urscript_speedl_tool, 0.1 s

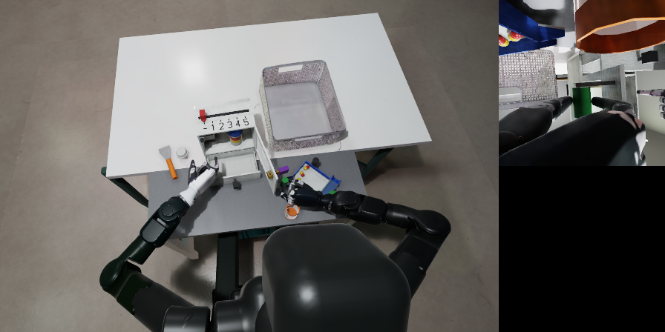R 106 936 351, -52 39 76, -84 -7 -54, 21, tips -15 83 173, -17 131 182, -23 96 122, -42 99 120, -60 102 115. L -179 917 429, -18 16 97, 98 2 18, 70, tips -4 82 171, -7 165 179, 4 105 117, 24 109 118, 42 111 116. Camera 1043, -2 91 40, 100 2 0

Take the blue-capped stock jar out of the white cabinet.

speedl(in_tool([0.000, 0.000, 0.000, 0.00, 0.00, 0.00]), a=5) # right
rq_move(255) # right
set_thumb([0.000, 0.000, 0.000]) # right
set_index([0.000, 0.000, 0.000]) # right
set_middle([0.000, 0.000, 0.000]) # right
set_ring([0.000, 0.000, 0.000]) # right
set_little([0.000, 0.000, 0.000]) # right
speedl(in_tool([-0.021, 0.126, -0.017, 0.03, 0.01, 0.01]), a=5) # left
rq_move(53) # left
set_thumb([0.000, 0.000, 0.000]) # left
set_index([0.000, 0.000, 0.000]) # left
set_middle([0.000, 0.000, 0.000]) # left
set_ring([0.000, 0.000, 0.000]) # left
set_little([0.000, 0.000, 0.000]) # left
